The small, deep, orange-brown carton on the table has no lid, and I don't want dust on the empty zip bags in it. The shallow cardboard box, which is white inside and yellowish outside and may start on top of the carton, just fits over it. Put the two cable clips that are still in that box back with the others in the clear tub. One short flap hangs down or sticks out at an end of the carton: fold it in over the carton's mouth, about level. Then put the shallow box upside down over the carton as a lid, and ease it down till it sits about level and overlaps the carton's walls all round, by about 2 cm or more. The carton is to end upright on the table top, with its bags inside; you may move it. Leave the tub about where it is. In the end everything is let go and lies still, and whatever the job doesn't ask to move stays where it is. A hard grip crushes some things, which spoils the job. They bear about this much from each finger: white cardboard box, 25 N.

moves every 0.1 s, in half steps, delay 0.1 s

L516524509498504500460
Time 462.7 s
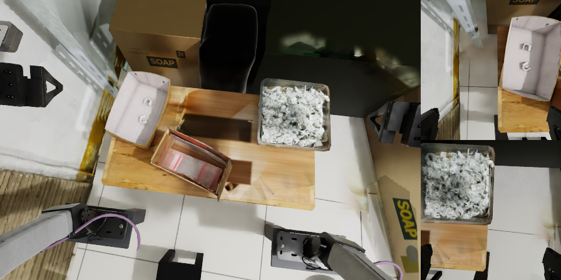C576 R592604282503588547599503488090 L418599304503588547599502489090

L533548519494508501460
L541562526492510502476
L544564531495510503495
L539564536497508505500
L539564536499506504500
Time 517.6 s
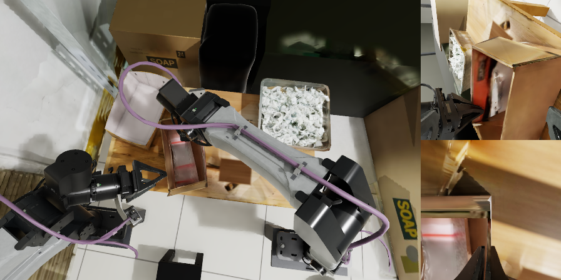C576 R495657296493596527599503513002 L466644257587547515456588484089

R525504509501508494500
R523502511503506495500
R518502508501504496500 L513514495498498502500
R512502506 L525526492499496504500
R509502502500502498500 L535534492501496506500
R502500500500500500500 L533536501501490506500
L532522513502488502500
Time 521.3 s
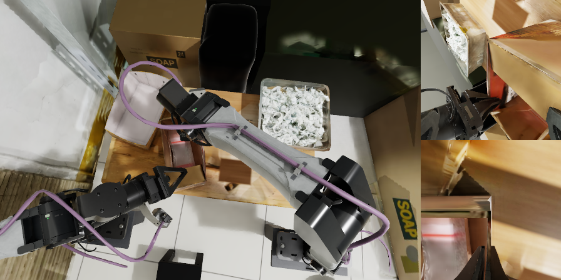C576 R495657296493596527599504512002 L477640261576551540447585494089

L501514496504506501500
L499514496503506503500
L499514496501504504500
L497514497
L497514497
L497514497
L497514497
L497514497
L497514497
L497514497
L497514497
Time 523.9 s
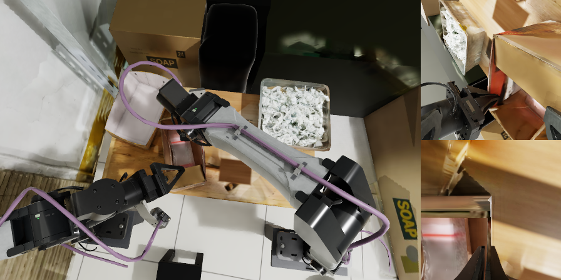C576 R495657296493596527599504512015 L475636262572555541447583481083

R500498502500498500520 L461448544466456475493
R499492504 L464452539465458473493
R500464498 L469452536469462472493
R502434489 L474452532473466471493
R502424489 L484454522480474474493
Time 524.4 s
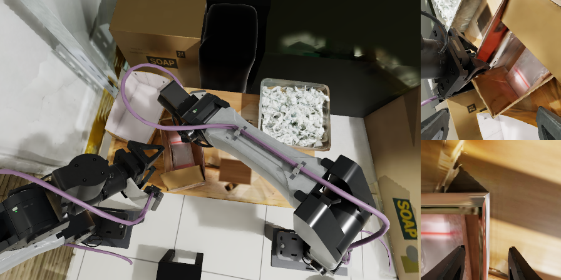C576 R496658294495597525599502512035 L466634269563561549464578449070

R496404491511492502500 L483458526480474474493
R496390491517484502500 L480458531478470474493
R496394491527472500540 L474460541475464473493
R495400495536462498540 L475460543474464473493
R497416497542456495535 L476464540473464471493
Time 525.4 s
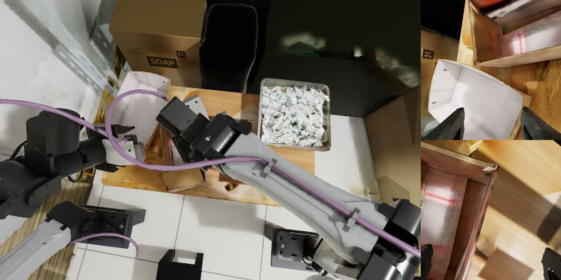C576 R499643290491590543589488545089 L452636283548572550513551415044

R486420509550450495500 L476470546478464474493
R484420510550450495500 L474472547478464476494
R484420510551452497500 L476472548480464476500
R484418510549452497500 L476472548481464478500
R482416510549452497500 L474476551479462478500
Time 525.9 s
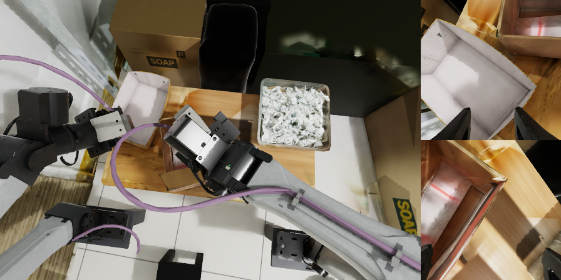C576 R500637289481581556571472565089 L445638291543578545540528413036

R481416508551452497500 L472478551479462478500
R481416506551452497500 L471480552479460478500
R480416502551452499500 L471480552479460480500
R478414503549452499500 L471482554477462480500
R478412503549450499500 L469482554477462480500
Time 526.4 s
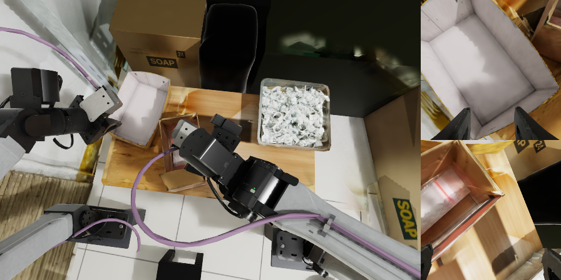C576 R500631289469570564549454574089 L438640300539584539564506423036

R475412499549450499500 L469486554477460480500
R477414497547448500500 L468488550476460483500
R476414495548448502500 L470490550476460483500
R476414493548448502500 L469492552476460483500
R478414495548450502500 L468496550474458483500
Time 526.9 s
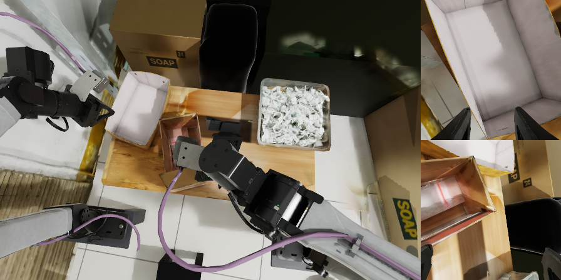C576 R497624287453560565523437574089 L431643309537588530581485444036

R480412494548450502500 L468498550474458483500
R482412492548448502500 L472502549474458483500
R484414491548448502500 L474506547474458483500
R483414487548448502500 L485496534483470487500
R480416486548448502500 L493486524492482492500
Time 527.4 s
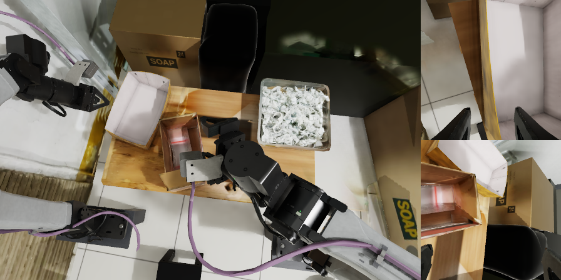C576 R496617286438551560500423564089 L425649318538590522590469471036

R482416482547446500500 L502476516501492496500
R484416481549446499500 L502472516505496497500
R485418479549446499500 L502474516506498499500
R485420477548448502500 L500474518506498499500
R485428481540460503500 L500474518506498499500
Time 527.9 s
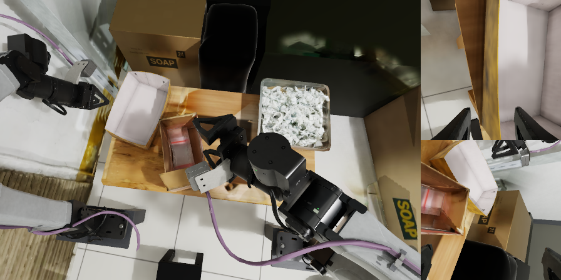C576 R493610283424544548478413544089 L425649318539590521591467474036

R485430481538462504500 L500474518508498498500
R488428482536464506500 L500476518508500498500
R490424484538466506500 L500476518508500498500
R491426488532472507500 L500476518508500498500
R487424487536470506500 L500476518508500498500
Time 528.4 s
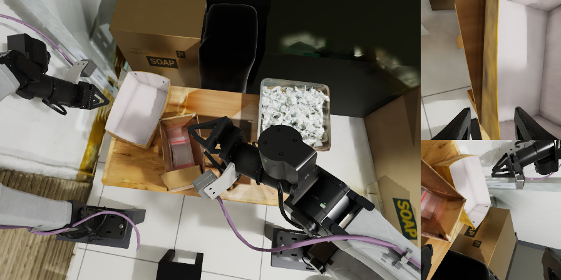C576 R491609280418542539469410531089 L425648318539590521591467474036

R487422487538466506500 L500476518506498501500
R487424487536468506500 L498476519506498501500
R490432490530476506500 L498476519506500501500
R490444492522482507500 L498476519508500500500
R493450495518488506500 L498476519508500500500
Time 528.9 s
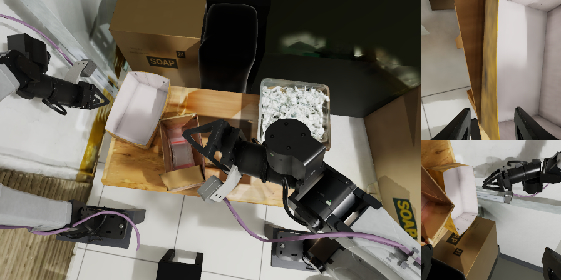C576 R489605278413539532465408516089 L425648318539590521591466475036

R494450499514492507500 L498478519508500500500
R494452501514494507500 L500478518508500500500
R495450503514496509500 L498478519508500500500
R497450503514496509500 L498478519508500500500
R497450503514496509500 L498478519508500500500
R497452503514496509500 L498476519508500500500
R495450503514496509500 L498476519508500500500
R497450503514496509500 L500478516506500501500
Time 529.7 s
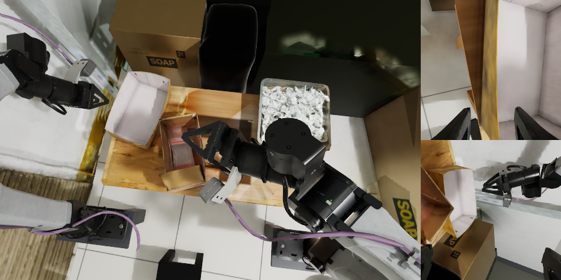C576 R489605277413539530464408515089 L425648319539590521591467474036

R497450503514496509500 L499482515
R497450503514496509500 L499482513
R497450503514496509500 L501482512
R497450503514496509500 L501482512
R497454503512496508500 L501484512
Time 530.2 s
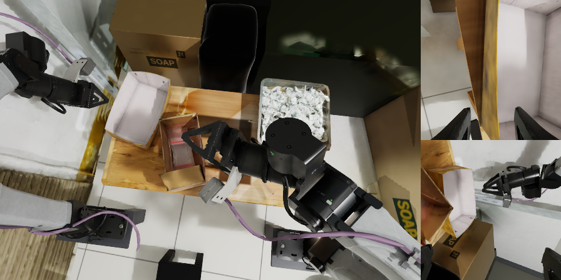C576 R489603277412538530465407514089 L425648319539590522591467474036

R497462503510498506500 L499484513
R498476500507498505500 L501484512
R500486500 L501484512
R500488500 L501482512
R500488500 L501484512
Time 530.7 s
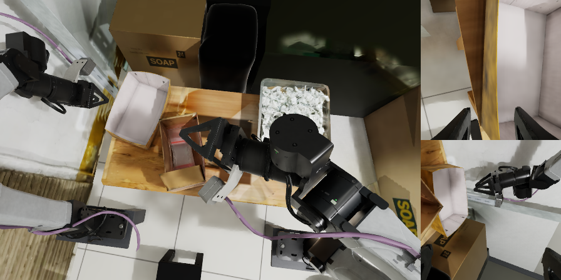C576 R489600278411535530466406510089 L425648319539590522591467474036

R500488500 L501482512
R500488500 L499482513
R500488500 L501484512
R500490500 L501482512
R500490500 L501482512
R500492500 L501484512
R500492500 L501484512
R500492500 L508506519506500499500
R500492500 L517528523507502496500
R500492500 L528548524505502497500
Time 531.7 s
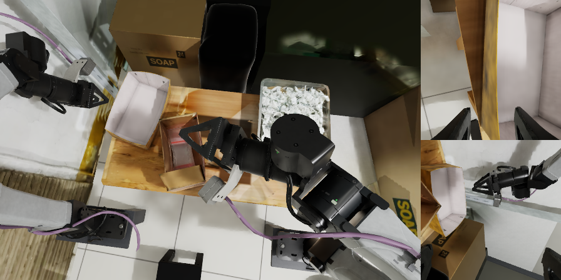C576 R489599278411534530467406510089 L425648320539589523591467474036

R502494500 L534562525
R502494500 L537552527
R500496500 L529538528508500498500
L523526528508498498500
L520522524508498498500
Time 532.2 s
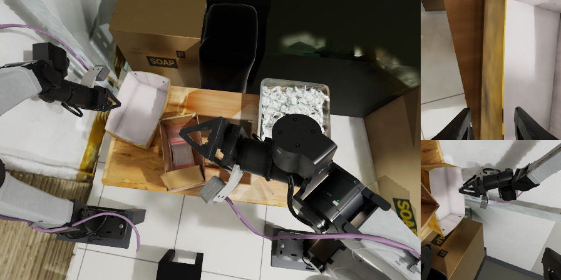C576 R489598278411534531467406509089 L429660322540589521590466474036

L516514519
L513508513
L508500510504500499495
L508500508502502500495
L510500506502502500492
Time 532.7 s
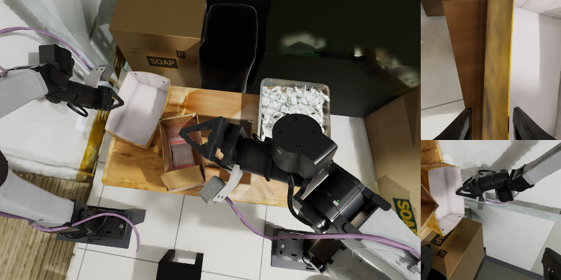C576 R489598278411534531468406509089 L430661323540589523591466474032

L509500504502502500492
L510498506502502500492
L509498504502502500492
L509498504502502500492
L509498504502502500492
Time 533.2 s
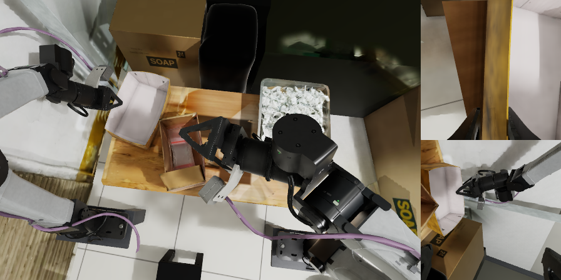C576 R489598278411534531468406509089 L430662323540589523590466474017

L507498505502502500493
L507498505502502500494
L505500505502502500495
L505500505
L505500503
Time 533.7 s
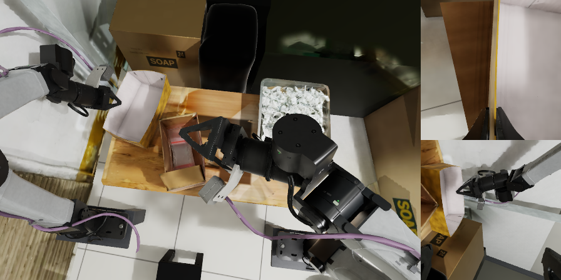C576 R489598278411534531468406509089 L431662323540588523590466474004

L505500503
L505500503
L505500503
L505500503
L505500503
L505500503
hold
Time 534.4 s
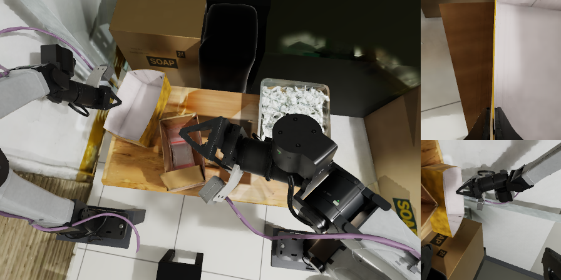C576 R489598278411534531468406509089 L431662324540588523590466473004

L497460503
L493422504502502500500
L495376503505512497500
L500338498511524493500
L521326477514532489500
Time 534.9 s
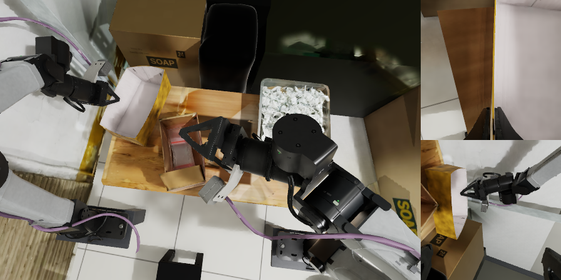C576 R489598278411534531468406509089 L431651325542588522589465469004

L538332451511534487500
L564356420507536486500
L582370408505538487500
L589394413505534487500
L581412423507530486500
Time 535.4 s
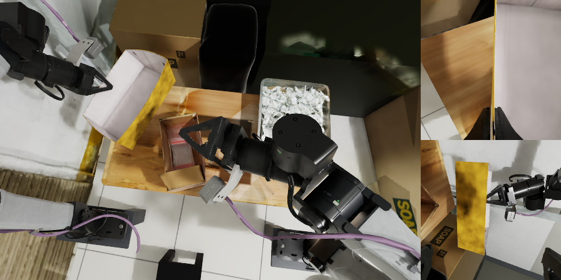C576 R489598278411534531468406509089 L442625315552584518578463449004

L566428436508522488500
L549444452506516490500
L542448458507514492500
L537452463507512492500
L533452466507510492500
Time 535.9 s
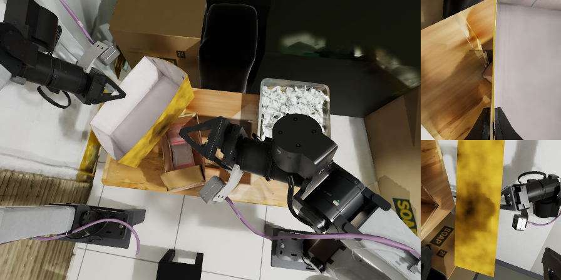C576 R489598278411534531468406509089 L453618306557581512569461439004

L530452471508508492500
L523454476508506492500
L520456481507504492500
L516460482507504494500
L517460484507504494500
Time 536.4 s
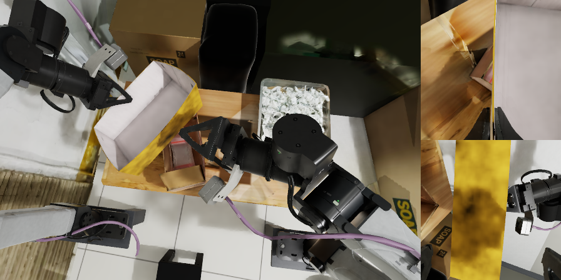C576 R489598278411534531468406509089 L457615302559580510565460435004

L517458484509502494500
L515456484509502494500
L511458487509502494500
L508462490507500494500
L505466493507500494500
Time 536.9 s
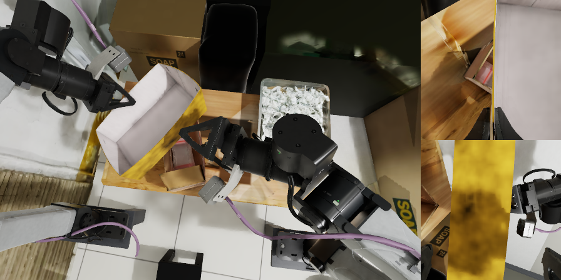C576 R489598278411534531468406509089 L459614300559580509564460434004

L505466493507500494500
L503466495507500494500
L503466495507500494500
L503466495507500494500
L503468495507500494500
L503468495507500494500
L503472495507500494500
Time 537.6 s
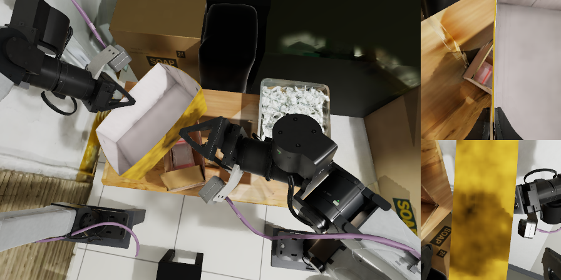C576 R489598278411534531468406509089 L459613300560580509563460434004

L501476496505500497500
L501478496505500497500
L501478496505500497500
L501480496505500497500
L501480496505500497500
L501480496505500497500
L501480496505500497500
L502480498505500497500
L502482498
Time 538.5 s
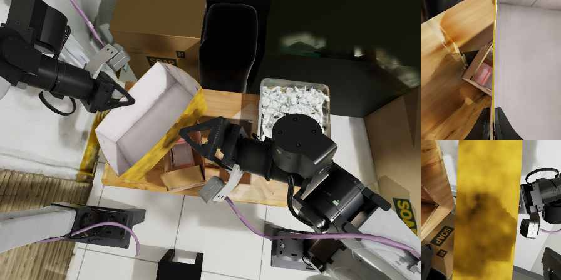C576 R489598278411534531468406509089 L459611299561579510563460433004

L502488500
L500494500
L500494500
L500494500
L500494500
L500494500
L500494500
L500496500
hold
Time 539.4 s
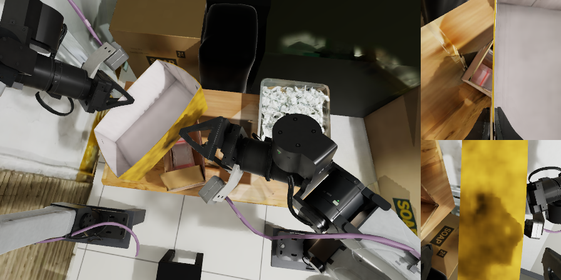C576 R489598278411534531467406509089 L460610299561578511562461433004

hold
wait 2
R490498512498502502500
R479496527
R473500535497504503500
R471502535
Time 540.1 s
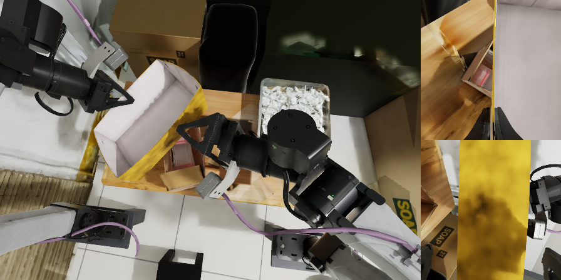C576 R486599281411534531467406510089 L460610299561578511562461432004

R479508525501502506500
R484512520506500507500
R491514514508500508500
R497524507508498510500
R500528500504498507500
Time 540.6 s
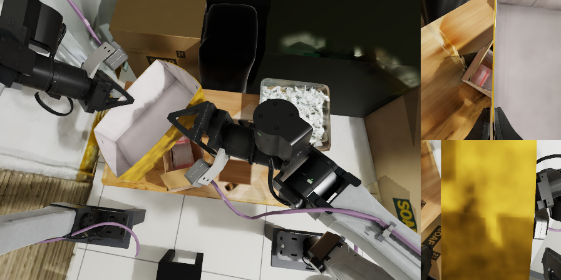C576 R483600285410529533471404507089 L460610299561578511562461432004

R498526502507496511500
R495516505512494516500
R492514508517492521500
R490510508519492522500
R493508506514494517500
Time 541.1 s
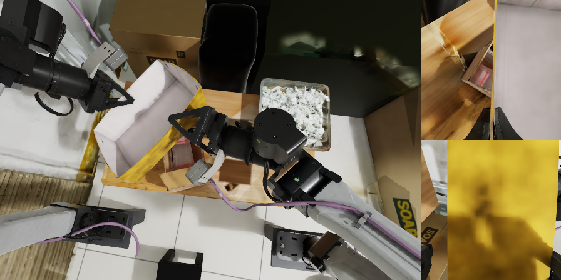C576 R481602287407518533480402498089 L460610299561578511562461432004

R500506500507496511500
R503506497501496506500
R505504495
R505506495
R505510495496498499495
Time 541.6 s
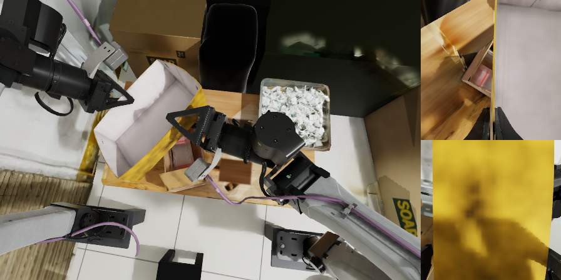C576 R480601287406512532485401493089 L460610299561578511562461432004

R505510495498498498495
R505510497498498498493
R505510495498498498493
R505510495498498498493
R505510495498498498493
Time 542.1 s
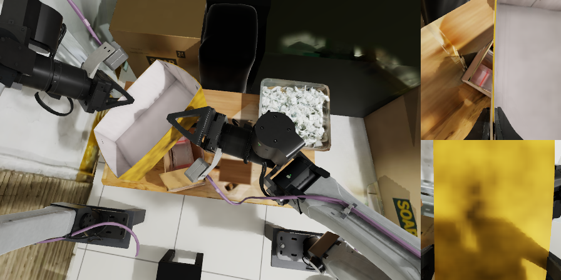C576 R480601287406512532485401494081 L460610299561578511562461432004

R505510497498498498495
R505510497498498498495
R505510495498498498506
R505510495
R505510495
R505510495
R505510495
R505510495
R505510495
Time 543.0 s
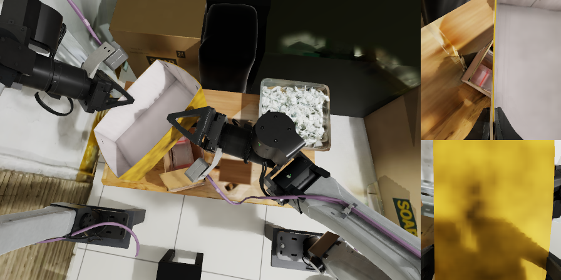C576 R481601287406512532485401494080 L460610299561578511562461432004

R503510497
R503506497
R502504500
R502504500
R502504500
R502504500
R502504500
R502504500
R502504500
R502504500
R502504500
R502504500
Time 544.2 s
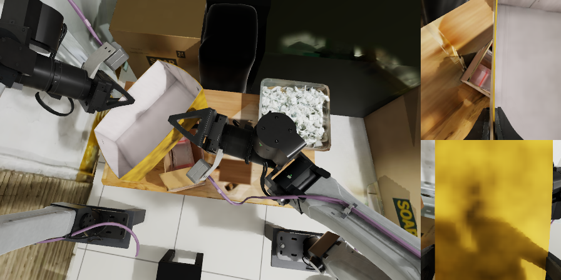C576 R481601287406512531485401494080 L460610299561578511562461432004

hold
hold
R500504502
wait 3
R500504502498502500514
R500502500498502500507
hold
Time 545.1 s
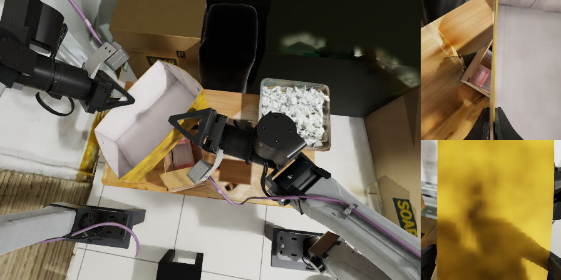C576 R481603287406513531484401495088 L460610299561578511562461432004

R498494500
R498494502
R498494502
R498494502
R502494500
R508494498
R510494498
R508494498
R502494500
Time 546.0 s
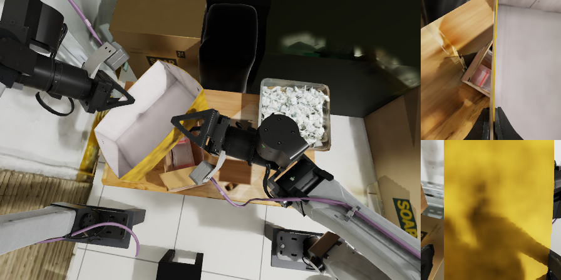C576 R483602286406513532485401495087 L460610299561578511562461432004

R500496500500498500495
R500496500502498502495
R500496500502500500493
R498496500502500500493
R498498502500500500493
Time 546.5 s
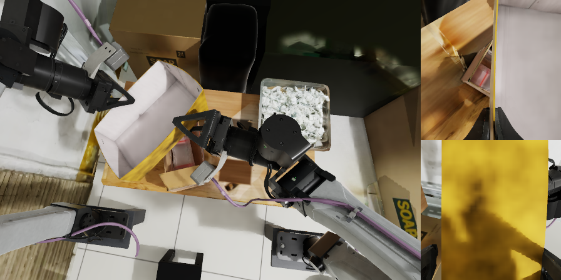C576 R483602286406513532485401495078 L460610299561578511562461432004

hold
hold
hold
R498500502500500500507
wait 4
L500498500500500500532
L500498500500500500532
